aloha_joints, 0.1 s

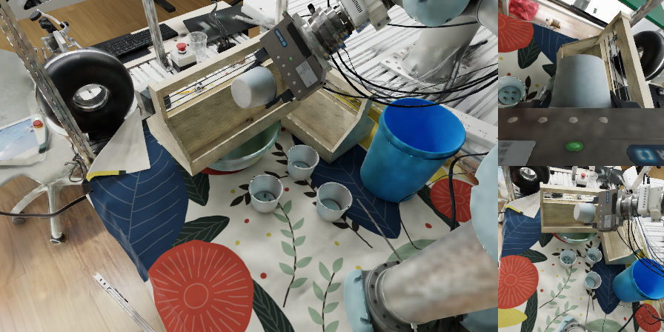R joints -38 -95 100 -86 -40 -140, 538 32 277, 37 65 -66, 88 -3 47, 79. Camera 130 399 705, 47 -40 -79, -63 -77 1
[-0.661, -1.663, 1.744, -1.503, -0.704, -2.442, 0.71]

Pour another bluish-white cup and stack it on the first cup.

[-0.580, -1.745, 1.698, -1.569, -0.878, -2.217, 0.34]
